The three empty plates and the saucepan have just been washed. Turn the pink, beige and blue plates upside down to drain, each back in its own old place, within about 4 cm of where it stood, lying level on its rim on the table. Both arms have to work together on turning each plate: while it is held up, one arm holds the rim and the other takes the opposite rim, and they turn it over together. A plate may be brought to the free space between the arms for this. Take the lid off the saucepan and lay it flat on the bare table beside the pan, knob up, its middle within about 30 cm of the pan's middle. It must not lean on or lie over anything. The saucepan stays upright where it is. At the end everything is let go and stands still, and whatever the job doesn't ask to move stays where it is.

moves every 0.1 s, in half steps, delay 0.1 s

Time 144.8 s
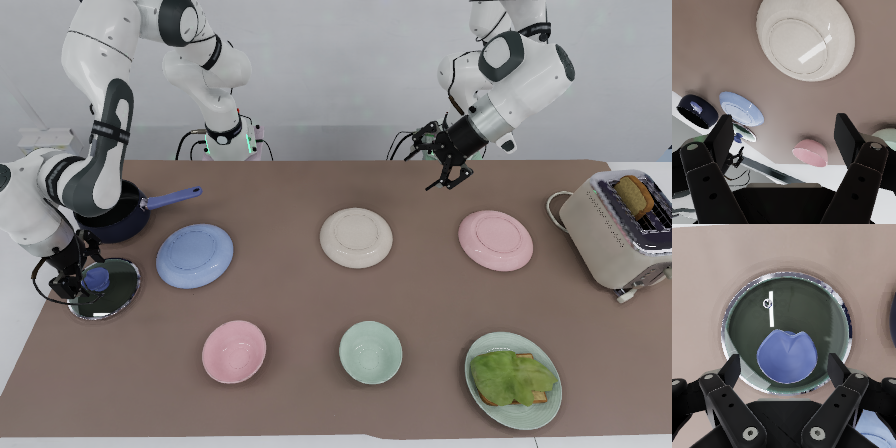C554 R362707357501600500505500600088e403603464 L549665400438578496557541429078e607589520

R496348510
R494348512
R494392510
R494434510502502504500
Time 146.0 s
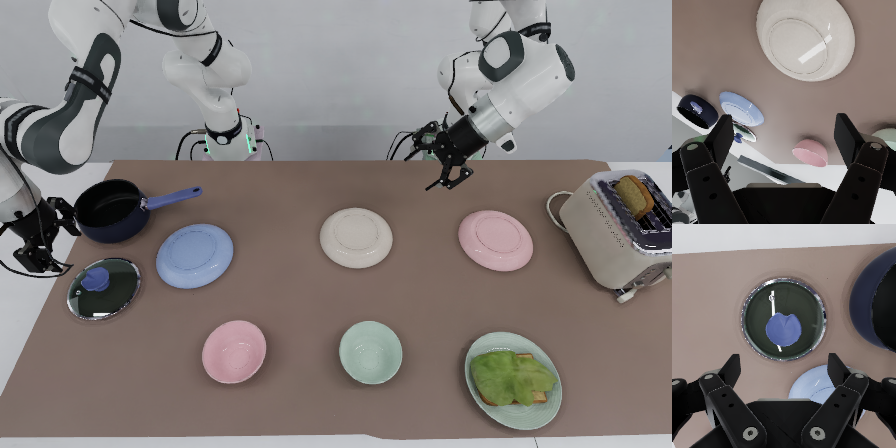C554 R361683358500600500506500600088e403599470 L549665400438578496557541429078e607589520

hold
hold
hold
hold
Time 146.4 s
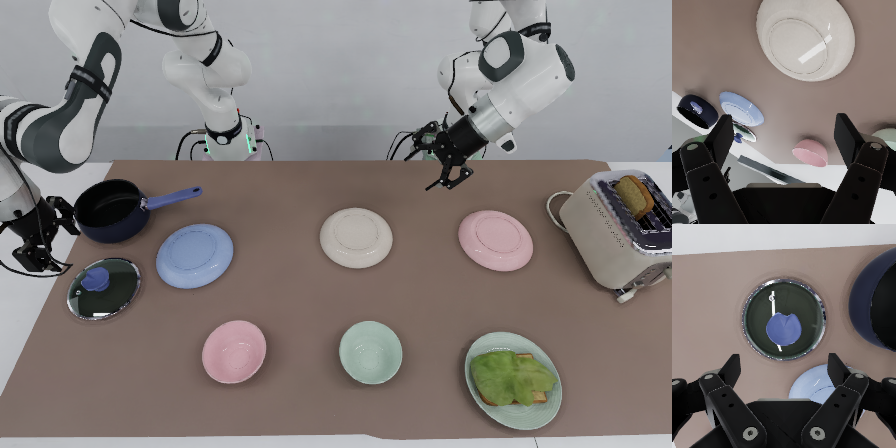C554 R361683358500600500506500600088e403599470 L549665400438578496557541429078e607589520

hold
hold
hold
hold
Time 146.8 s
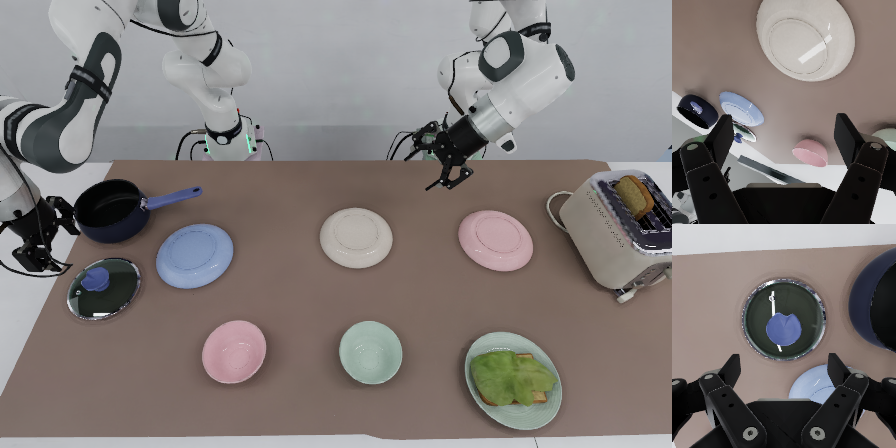C554 R361683358500600500506500600088e403599470 L549665400438578496557541429078e607589520

hold
hold
hold
hold
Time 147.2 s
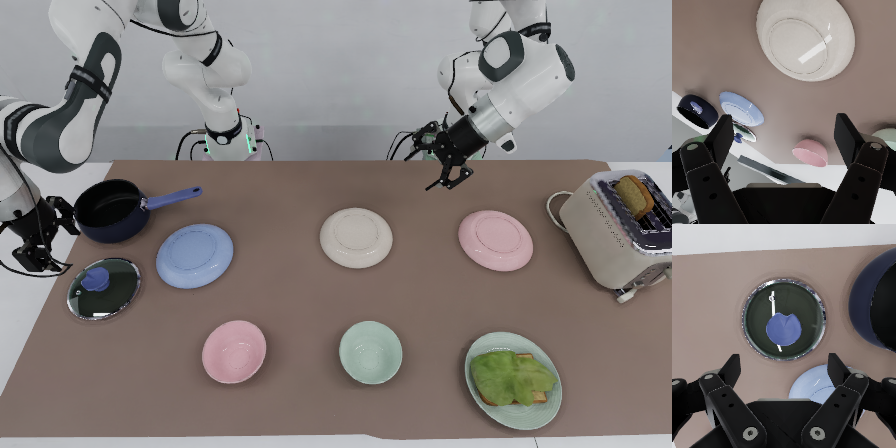C554 R361683358500600500506500600088e403599470 L549665400438578496557541429078e607589520

hold
hold
hold
hold
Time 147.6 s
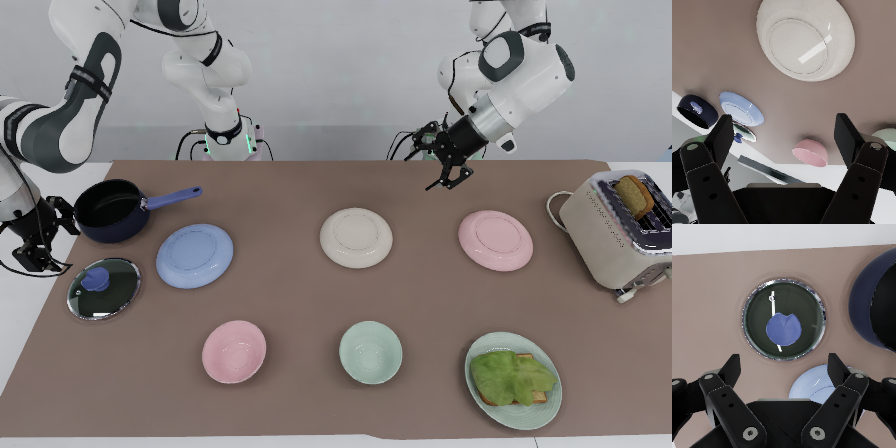C554 R361683358500600500506500600088e403599470 L549665400438578496557541429078e607589520

done
